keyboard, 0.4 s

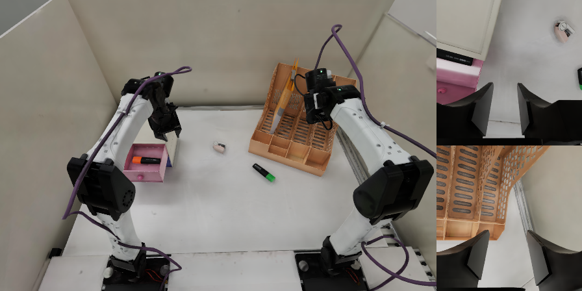R 381 532 551, 52 61 60, 84 -48 -24, 54. L -167 574 504, -1 92 40, 94 -12 32, 38. Camera 795, 0 78 62, 100 0 0

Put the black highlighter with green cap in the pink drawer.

L> d57 f10 w10 i3 e30 j4 x1
